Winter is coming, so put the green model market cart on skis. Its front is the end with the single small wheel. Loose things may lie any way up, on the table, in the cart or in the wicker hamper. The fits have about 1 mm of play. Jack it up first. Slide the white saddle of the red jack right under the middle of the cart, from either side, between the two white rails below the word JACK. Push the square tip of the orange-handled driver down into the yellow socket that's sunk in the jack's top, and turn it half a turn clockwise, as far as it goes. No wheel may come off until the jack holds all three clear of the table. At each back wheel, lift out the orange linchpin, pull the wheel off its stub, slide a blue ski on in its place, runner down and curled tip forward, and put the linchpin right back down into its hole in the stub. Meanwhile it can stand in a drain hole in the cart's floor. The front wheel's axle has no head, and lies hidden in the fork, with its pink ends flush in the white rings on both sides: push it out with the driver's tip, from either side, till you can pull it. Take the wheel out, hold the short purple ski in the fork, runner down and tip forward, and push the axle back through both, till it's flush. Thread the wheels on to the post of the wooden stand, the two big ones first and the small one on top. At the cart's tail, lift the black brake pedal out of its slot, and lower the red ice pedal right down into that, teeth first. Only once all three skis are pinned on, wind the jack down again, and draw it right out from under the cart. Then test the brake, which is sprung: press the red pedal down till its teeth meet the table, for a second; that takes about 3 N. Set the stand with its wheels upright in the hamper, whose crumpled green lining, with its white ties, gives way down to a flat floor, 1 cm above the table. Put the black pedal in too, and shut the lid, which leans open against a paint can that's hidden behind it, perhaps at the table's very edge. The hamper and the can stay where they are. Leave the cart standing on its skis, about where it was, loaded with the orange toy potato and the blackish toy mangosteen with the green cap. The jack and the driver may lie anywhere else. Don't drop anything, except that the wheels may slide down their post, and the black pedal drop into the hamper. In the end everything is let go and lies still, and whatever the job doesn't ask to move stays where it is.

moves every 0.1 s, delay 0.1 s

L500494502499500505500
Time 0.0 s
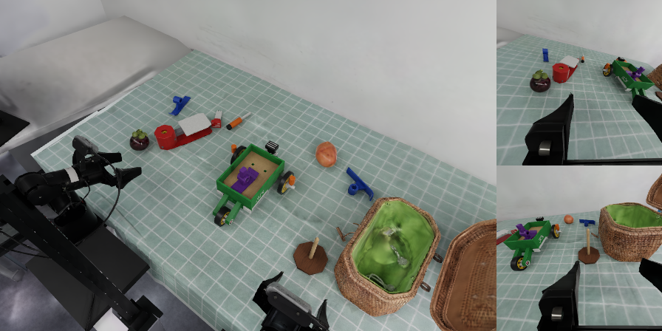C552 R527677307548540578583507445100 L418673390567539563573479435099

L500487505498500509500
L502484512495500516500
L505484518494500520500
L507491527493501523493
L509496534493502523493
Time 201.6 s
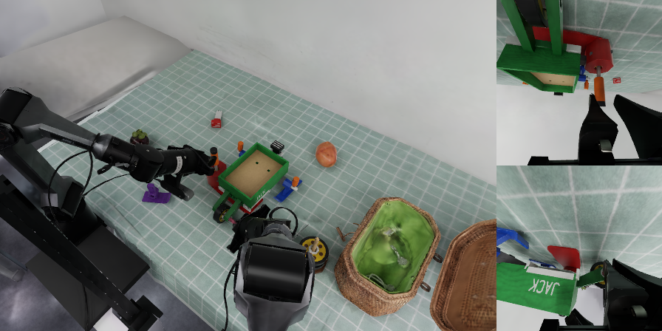C552 R491699356462578550436516425009 L471673394545565561416507555035

L496497482472452474500
L497503479471450475500
L498507474472449476500
L499508470472448476500
L500510466472447477495
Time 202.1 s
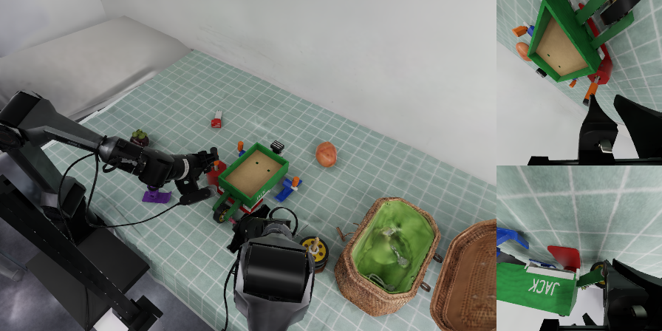C552 R491699356462578550436516425009 L470672385529574560413546485035

L501511464472447478495
L502512464472446478500
L504513465473446478500
L505513468473446479500
L507512471473446479500
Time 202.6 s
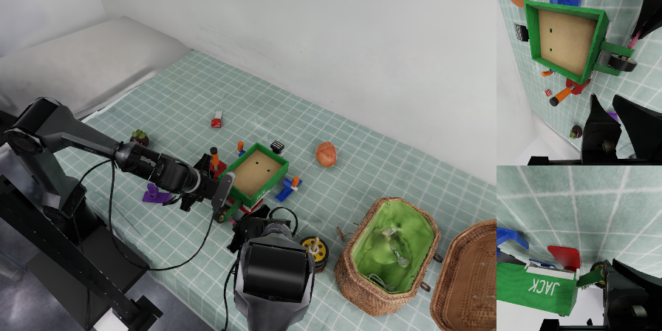C552 R491699356462578550436516425009 L472677372514587546467548419031

L508511475473445480500
L509511478474444481500
L510511481475445484500
L512510482476446485500
L511510486480456488500
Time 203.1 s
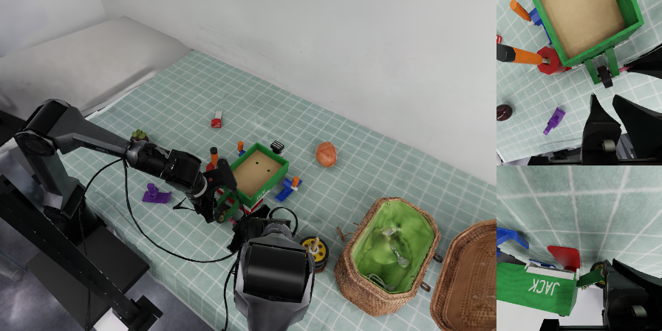C552 R491699356462578550436516425009 L473683363508596525545519413031

L511511489484465490500
L509507493490480493500
L506504496494490496500
L504501498497495498500
L503500499498497499500
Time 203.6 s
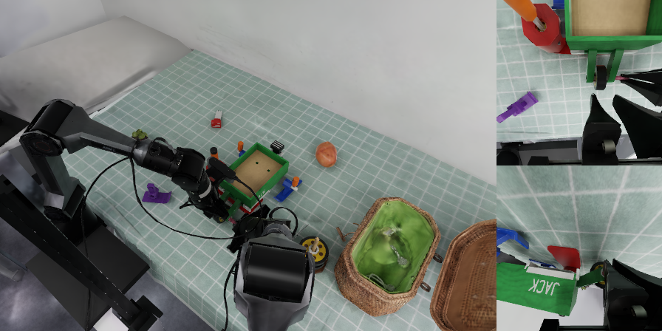C552 R491699356462578550436516425009 L475686360510598515574503433031

L503499499498498498500
L503498499498498498500
L503498499
L502498500
L502498500
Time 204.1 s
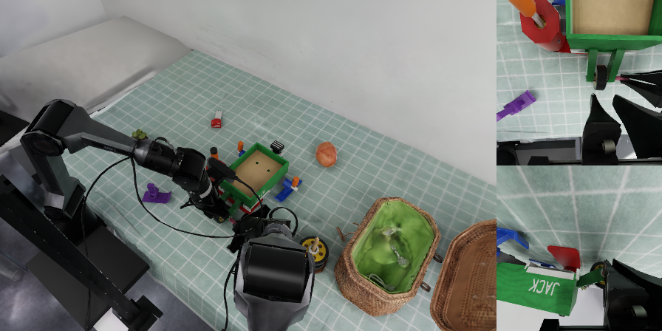C552 R491699356462578550436516425009 L475686360510599514575502434031

L501498500
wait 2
L502510501499500498500
L504521503498500497500
L504529504497500497500
L503532504497500497500
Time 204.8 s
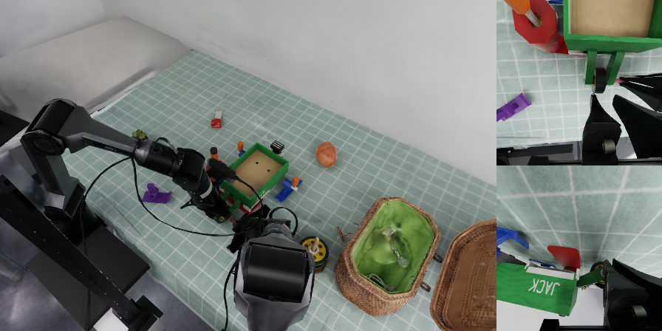C552 R491699356462578550436516425009 L477689360514598512576497435031

L501524502
L499514500
L498507500
L497506500
L497506500
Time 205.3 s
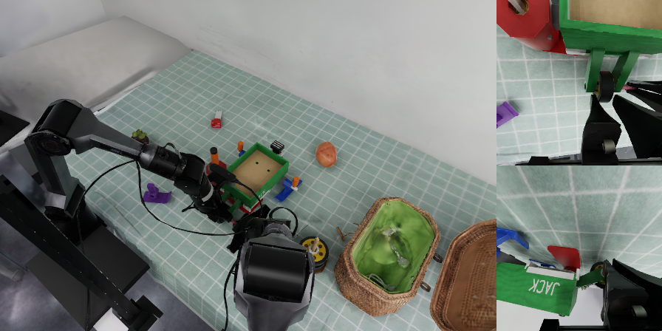C552 R491699356462578550436516425009 L478695361517598510577493436031

L497506500
L497505500
L498503500
hold
hold
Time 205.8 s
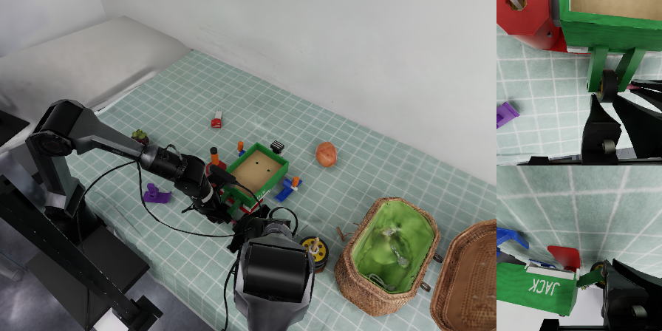C552 R491699356462578550436516425009 L477696361515598510576494435031

hold
hold
L500500500500500500479
L500500500500500500479
L499500501500500501490
L500500501500500501492
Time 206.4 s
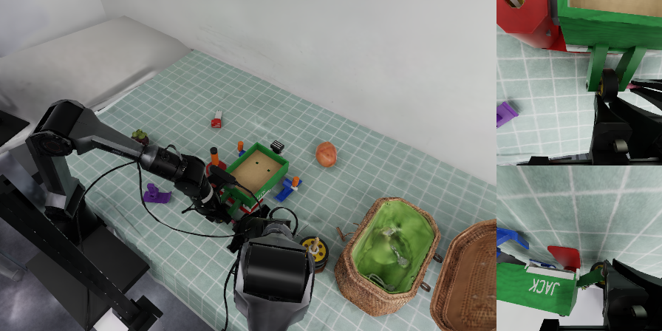C552 R491699356462578550436517425009 L477696361515598509576494435018

L500500501500500500492
L500500501500500500492
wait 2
R504500496
R509500493
R508500493
R506500495
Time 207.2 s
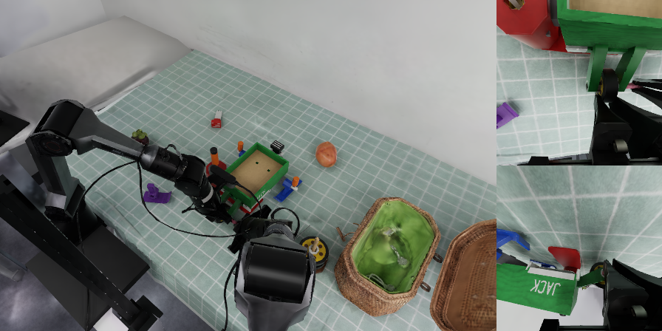C552 R492699355461577550436516425009 L477696361515598509576494435018

R504500497 L496491496
R503500497 L493483492
R502500497 L491476489
R503500497 L489471488500500501490
R502500498 L483469494505503503490
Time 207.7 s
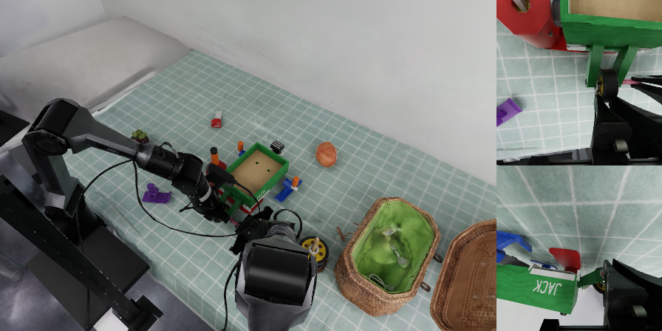C552 R493699354461577550436516425009 L476693359515598509575494435018

L477469499509506505490
L465471518517511509490
L457473536524514512490
L449483551527515515490
L448491556527514516490
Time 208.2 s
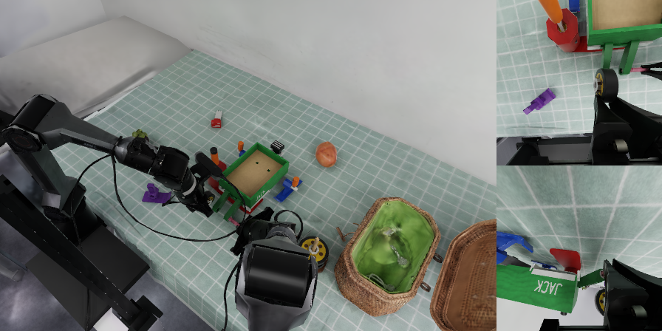C552 R493699354461578550436516425009 L464683365506597525568515428018

L449502556526513517490
L450509556525512517490
L453517553525514519490
L457521551525516520490
L474526535519515514490
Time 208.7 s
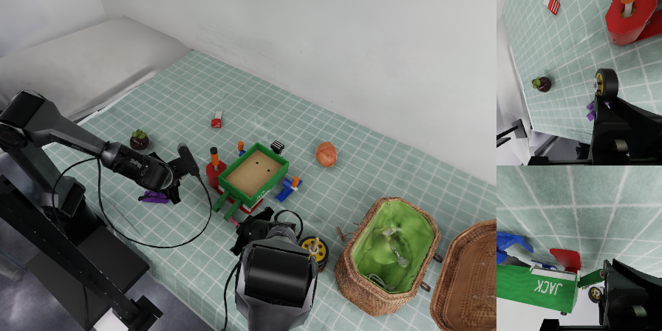C552 R493699354462578550435516425009 L442687387489581557543556429018

L488530521513512509490
L499527509507508503490
L503523503503505500490
L504513501501503498490
L503505500
